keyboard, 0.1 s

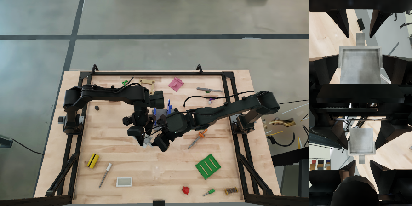R 10 813 182, -73 62 -28, 36 70 62, 34. L -35 821 196, 12 62 -77, -35 -70 -62, 74. Camera 1027, 1 91 42, 100 -1 0

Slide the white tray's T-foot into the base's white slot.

R> a1 f1 s1 x1 L> x40
